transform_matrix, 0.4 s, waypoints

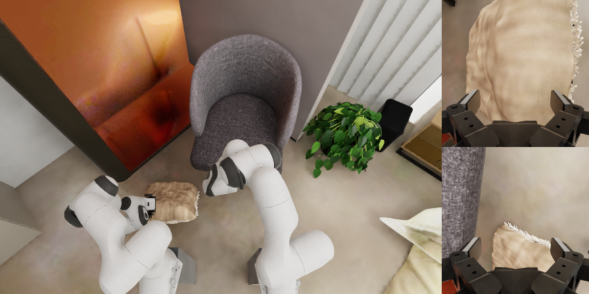R 473 -3 543, 10 11 -99, -99 -7 -11, 85. L 361 428 377, 23 -17 -96, -97 -5 -22, 85. Camera -82 -36 1961, 48 2 -88, 1 -100 -2
right matrix: 0.079 -0.992 0.100 0.473 -0.992 -0.068 0.108 -0.003 -0.100 -0.108 -0.989 0.543; gripper: 0.085
left matrix: 0.015 -0.974 0.228 0.361 -0.985 -0.054 -0.166 0.428 0.174 -0.222 -0.959 0.377; gripper: 0.085

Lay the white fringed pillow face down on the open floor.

right matrix: 0.076 -0.991 0.108 0.473 -0.993 -0.065 0.100 -0.003 -0.092 -0.115 -0.989 0.542
left matrix: 0.050 -0.990 0.130 0.356 -0.984 -0.071 -0.163 0.453 0.170 -0.120 -0.978 0.482
